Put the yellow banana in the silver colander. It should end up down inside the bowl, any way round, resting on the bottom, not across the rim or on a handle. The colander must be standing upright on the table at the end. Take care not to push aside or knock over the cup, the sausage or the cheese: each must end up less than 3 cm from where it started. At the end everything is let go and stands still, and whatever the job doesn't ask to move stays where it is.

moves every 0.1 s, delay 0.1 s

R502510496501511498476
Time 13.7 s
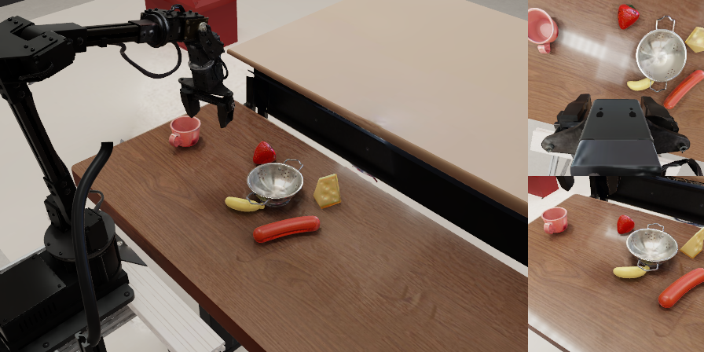C539 R479636453507599508414502551056

R505517493503523496476
R506528488503534494485
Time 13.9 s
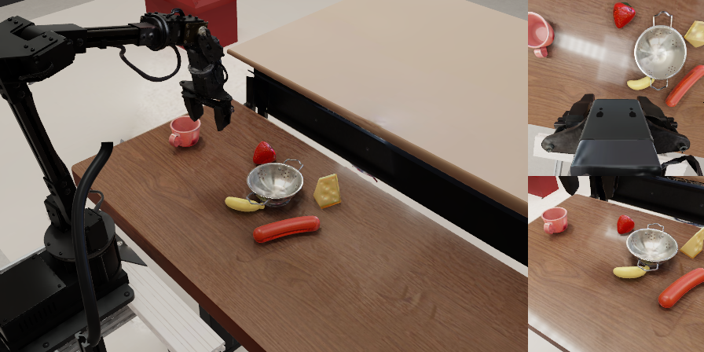C539 R479639452509599507420503560041

R507535487504540493500
R505538487504544493500
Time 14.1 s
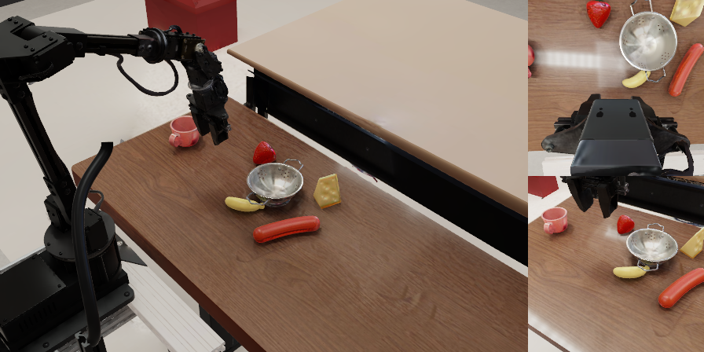C539 R481645449516598506440505580032

R505538488504546492500
R504534491503544493500
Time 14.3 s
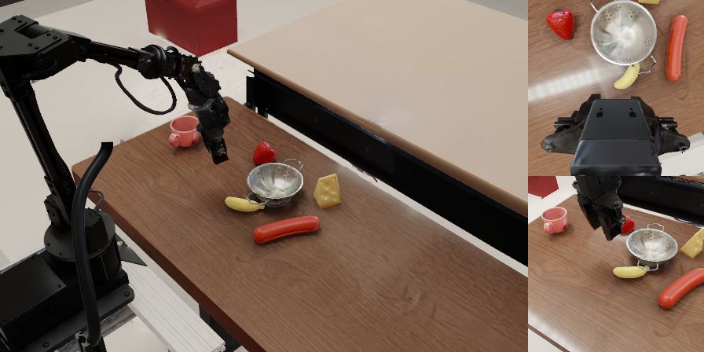C539 R483653446524597502472505596032

R504529494503542494500
R504521498503534494500
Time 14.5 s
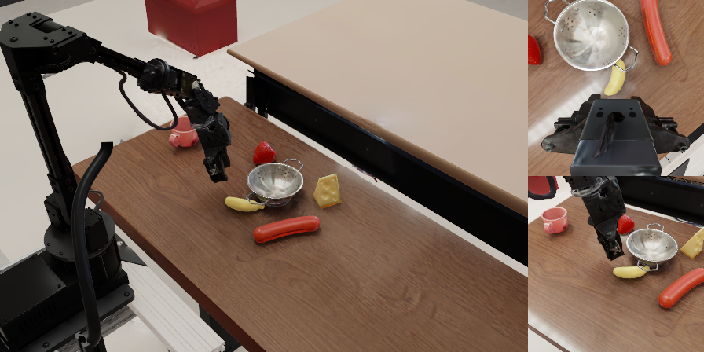C539 R485661443529595492514504599032

R503517499502527495500
R502509502502514497500
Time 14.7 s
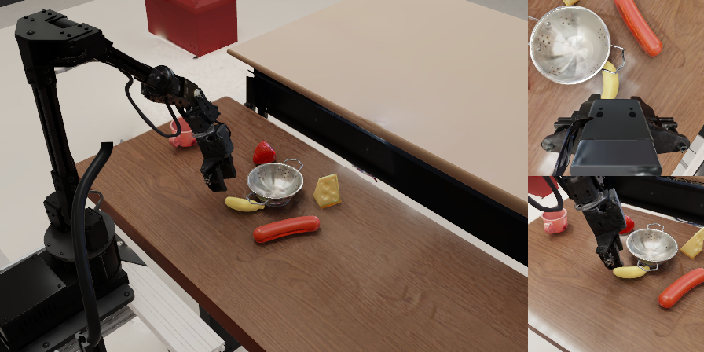C539 R485664442531594487535502594032

R501503503
R501499503
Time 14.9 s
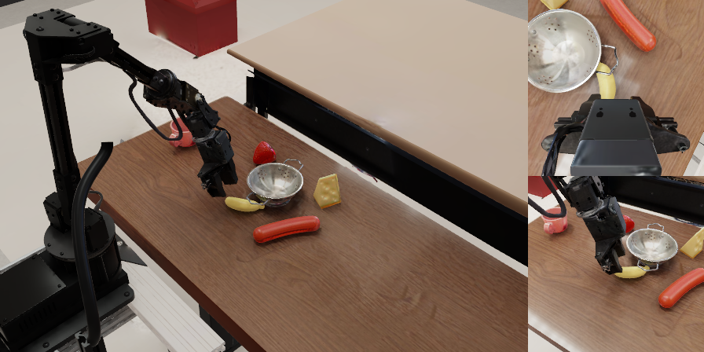C539 R485665442531594485537502593032

R501498504
R501498504
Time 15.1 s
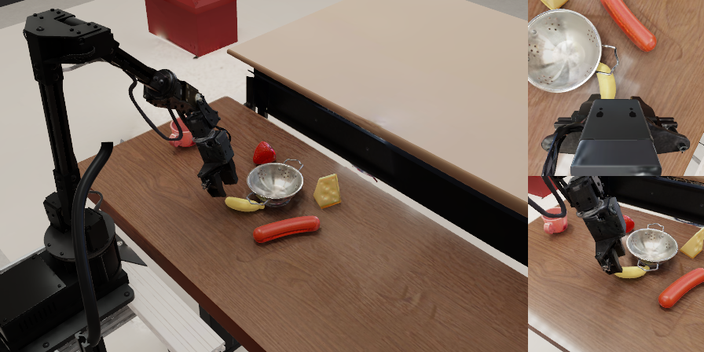C539 R485665442531594485537502593032

R501498503
R500499502
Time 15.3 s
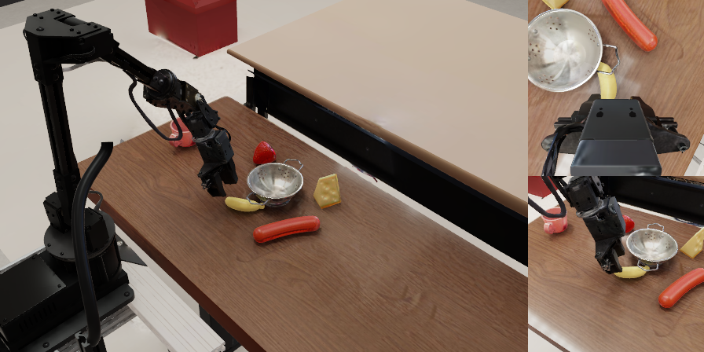C539 R485665442531594486537502593032

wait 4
R505508500
R510517500
R510521497
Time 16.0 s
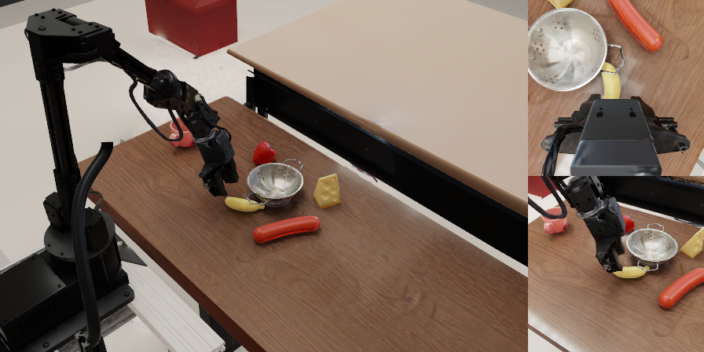C539 R486667443532594488535500594032

R508520496
R507515496
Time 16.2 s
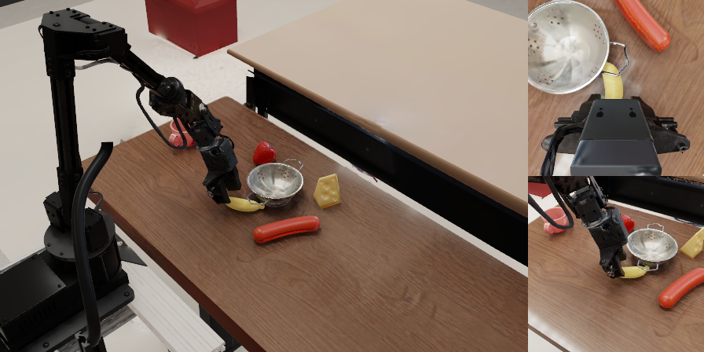C539 R487671443532594487534501594032

R505511497
R504506498500501501468
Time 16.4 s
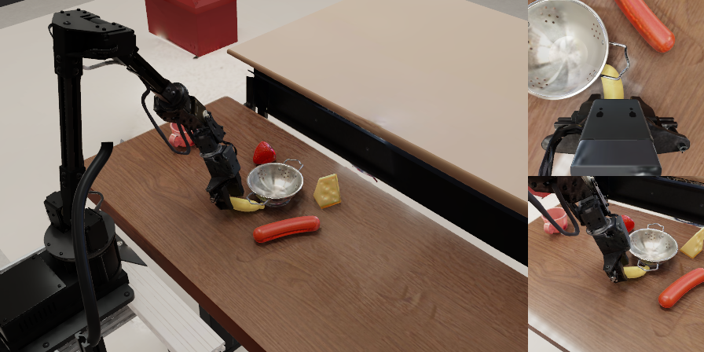C539 R488674443532594487534501594032

R502502499500501501468
R502500499500501500479
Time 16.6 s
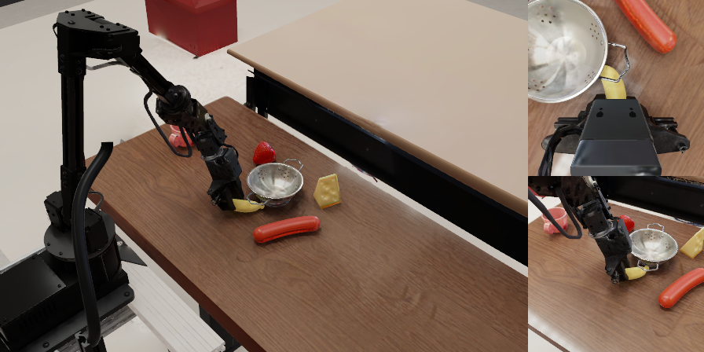C539 R488675442531594487535501594021

R502500499500500500481
R501500499500501500481
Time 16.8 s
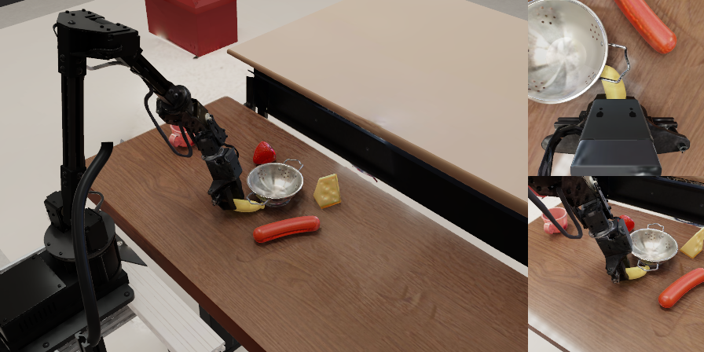C539 R489675442531594487535501594020

R501500499500501500481
hold
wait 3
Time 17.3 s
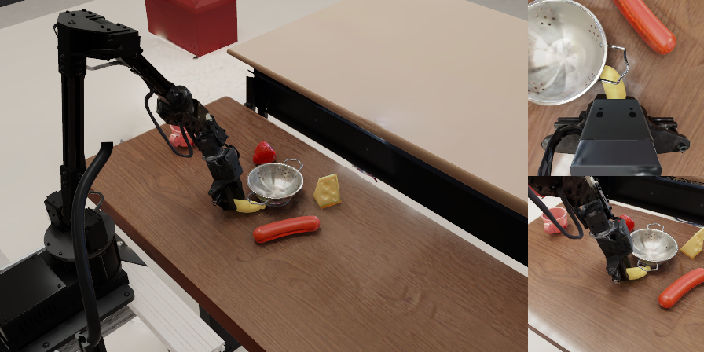C539 R489675442531594487535501594019

R492497502
R485494503
R476490505
R470485507
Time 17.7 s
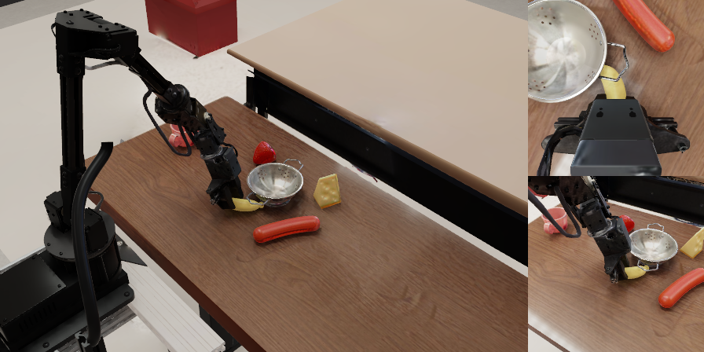C539 R487674443532594486536501593019

R479473508
R490463509
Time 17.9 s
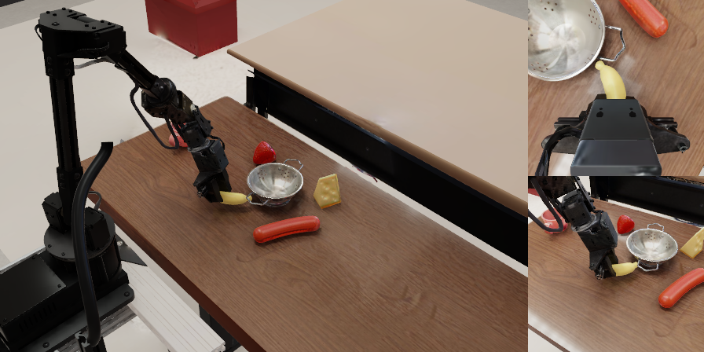C539 R482670444531594486536502593019

R517467510
R538475514
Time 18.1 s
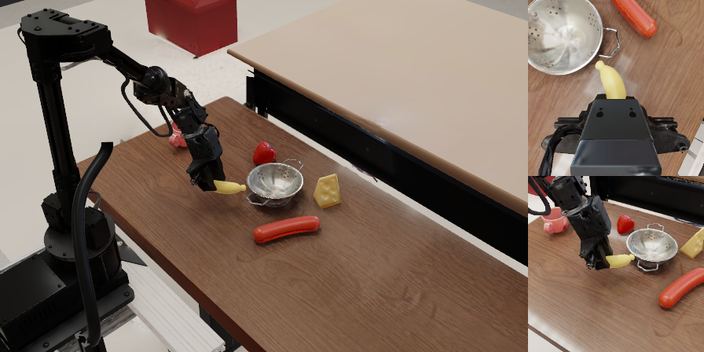C539 R481663445531594485535503594019

R547490513
R548503509
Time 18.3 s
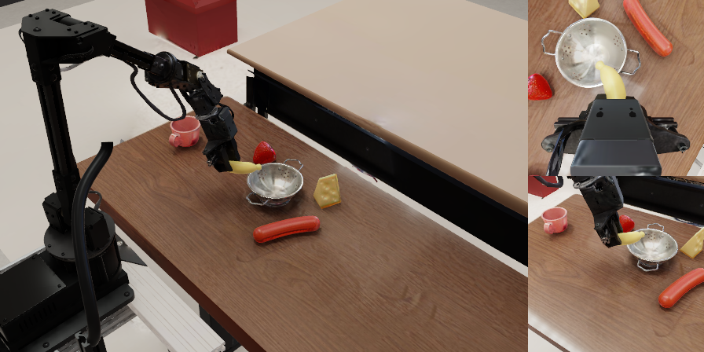C539 R490658449533594488533500594019

R536511506
R525512504
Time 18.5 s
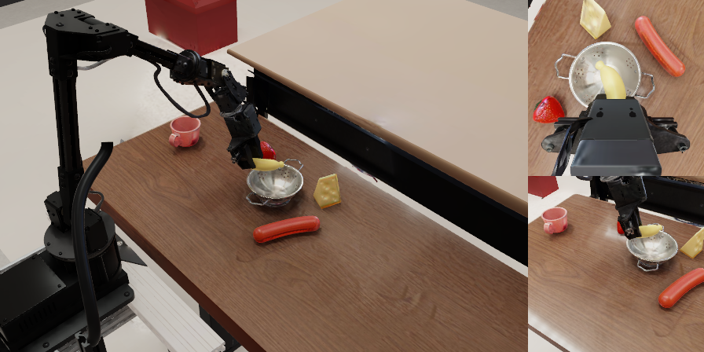C539 R499659451533594487534501594019

R512507503
R503503501
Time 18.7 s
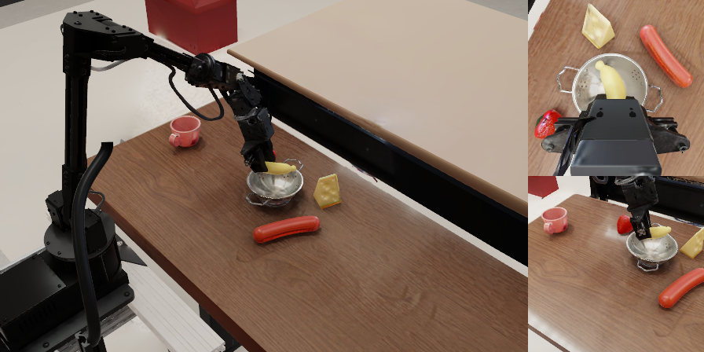C539 R503662451532594486535502594019

hold
hold
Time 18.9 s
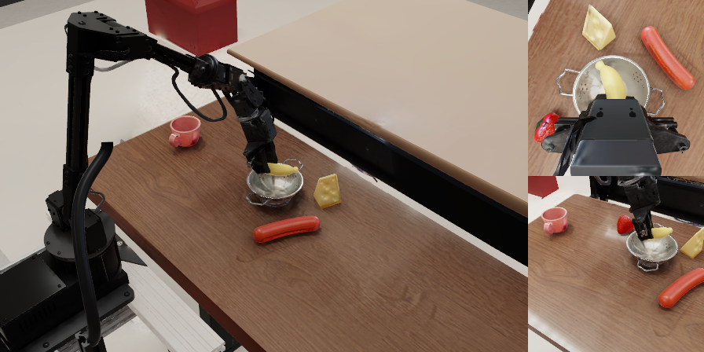C539 R503662452532594486535502594019

hold
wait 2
R500507501
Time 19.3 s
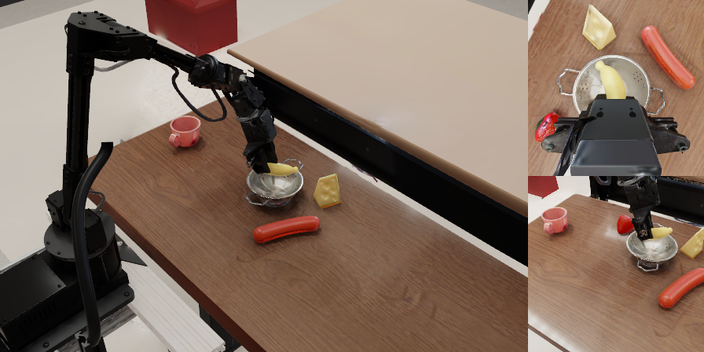C539 R503662452532594486535502594019

R499515501
R498518500
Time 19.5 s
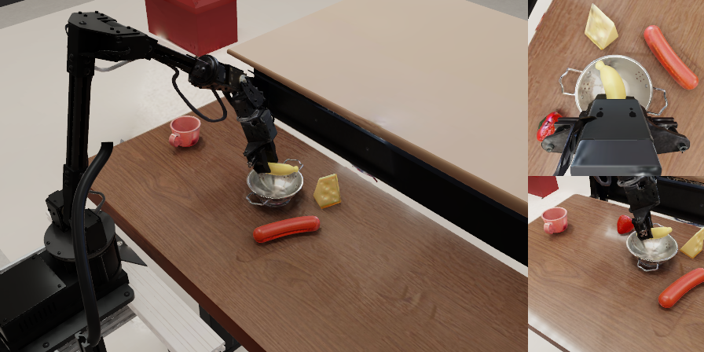C539 R504663453532594488535500594019

R498517500
R498514499
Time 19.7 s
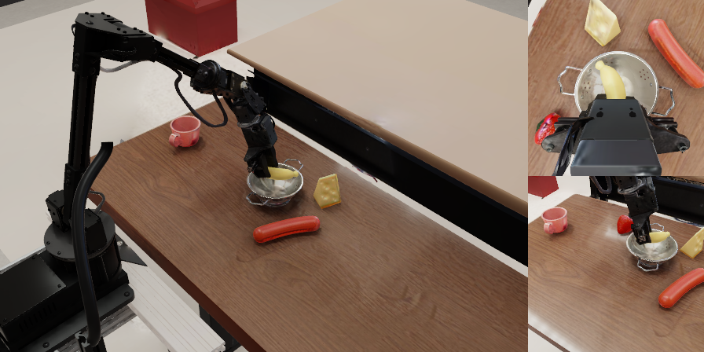C539 R503667453531594489536499593019

R499512498
R500507499499499500514
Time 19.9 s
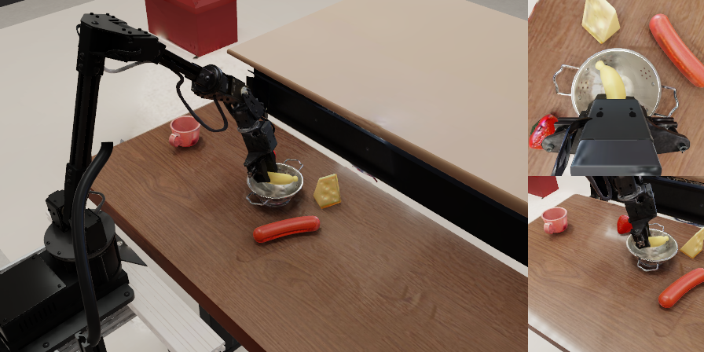C539 R503668453531594488536500593019

R499504498498499500509
R499501498498500500507
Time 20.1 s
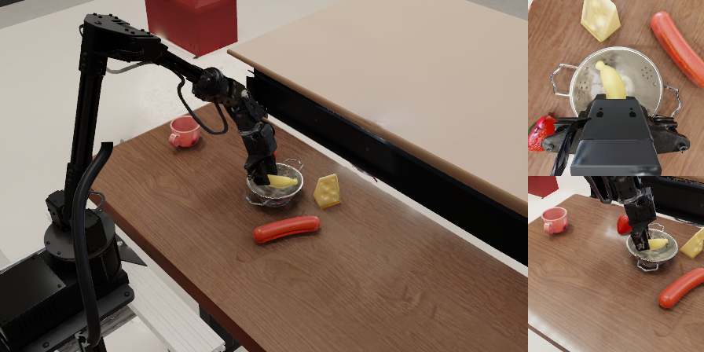C539 R503669453531594488536500593024

R499501498
hold
